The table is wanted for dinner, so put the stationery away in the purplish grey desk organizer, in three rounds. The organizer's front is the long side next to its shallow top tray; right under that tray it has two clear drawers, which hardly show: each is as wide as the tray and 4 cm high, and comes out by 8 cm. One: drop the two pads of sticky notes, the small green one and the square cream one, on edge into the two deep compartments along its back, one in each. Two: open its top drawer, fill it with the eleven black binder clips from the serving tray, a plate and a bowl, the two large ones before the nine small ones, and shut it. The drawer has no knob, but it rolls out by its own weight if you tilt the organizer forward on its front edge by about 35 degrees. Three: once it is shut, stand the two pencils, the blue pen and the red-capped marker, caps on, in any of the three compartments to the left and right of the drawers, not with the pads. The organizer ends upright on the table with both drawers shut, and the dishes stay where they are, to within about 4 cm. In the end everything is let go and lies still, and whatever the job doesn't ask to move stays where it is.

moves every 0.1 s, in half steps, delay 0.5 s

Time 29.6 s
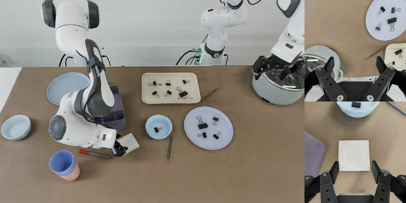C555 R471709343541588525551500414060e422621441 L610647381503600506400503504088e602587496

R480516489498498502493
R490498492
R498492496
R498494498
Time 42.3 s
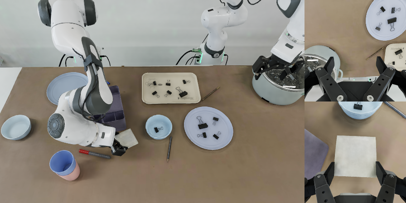C555 R472707345543587525553498415077e419619442 L610647381503600506400503504088e602587496

R423422515469516569490
R433462533469518571490
R436494546467518571490
R441522564469516571490
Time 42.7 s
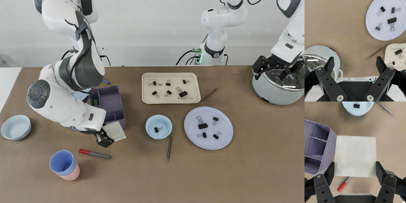C555 R460681340529595514549498413077e417611448 L610647381503600506400503504088e602587496

R445536578471516569490
R454546598473516569490
R462552611475516569490
R479544621477514565490
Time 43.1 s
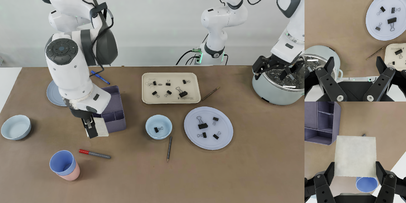C555 R448668339492600496542500409077e420604457 L610647381503600506400503504088e602587496

R489536630482512561490
R493526618486510549490
R494522602490510540490
R487522568495506524490
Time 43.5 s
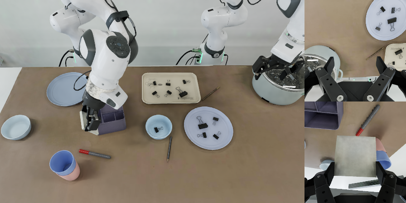C555 R441672347452586483533500406077e425599467 L610647381503600506400503504088e602587496

R482524541500504512490
R479518521500504506490
R479510513
R484506511
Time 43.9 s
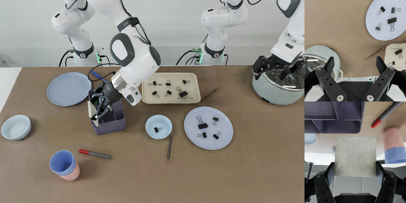C555 R442678363427565479528499404077e430597474 L610647381503600506400503504088e602587496

R486504509
R486522509
R488538510
R492562506
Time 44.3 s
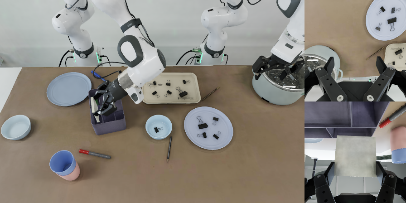C555 R442681369422559479526499403077e431597475 L610647381503600506400503504088e602587496

R496580500
R500578496
R500570496
R502546496
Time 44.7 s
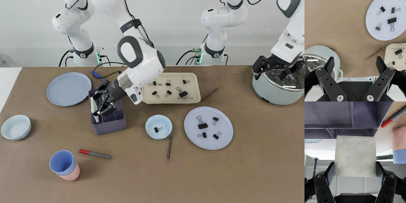C555 R441682369422559479525500403077e432598475 L610647381503600506400503504088e602587496

R504526496
R504512496
R504508496
R504506496
